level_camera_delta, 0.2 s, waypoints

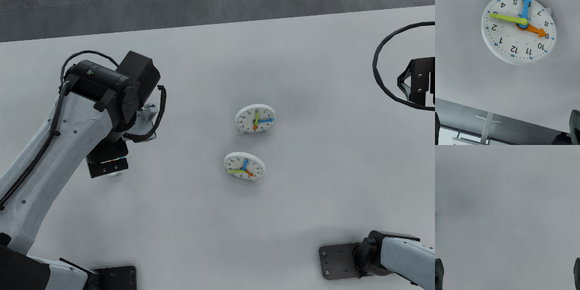R 342 499 257, -5 88 47, 99 0 10, 98. L -238 640 195, -49 87 4, 29 21 -93, 98. Camera 802, 0 96 28, 100 0 0

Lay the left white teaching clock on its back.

L509521503487520515500
